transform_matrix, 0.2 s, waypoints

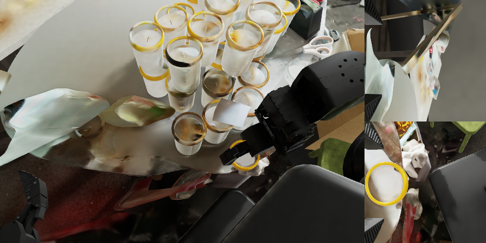R 183 -221 27, 6 -2 -100, 34 94 0, 108. L 479 237 173, 95 -15 -27, -16 -99 -1, 108. Camera 159 35 686, 29 -28 -92, -70 -72 0
right matrix: -0.938 0.342 0.064 0.183 0.342 0.940 -0.019 -0.221 -0.066 0.004 -0.998 0.027; gripper: 0.108
left matrix: 0.265 -0.156 0.952 0.479 -0.055 -0.988 -0.147 0.237 0.963 -0.014 -0.270 0.173; gripper: 0.108

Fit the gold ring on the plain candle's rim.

right matrix: -0.936 0.345 0.069 0.181 0.344 0.939 -0.022 -0.222 -0.072 0.003 -0.997 0.023
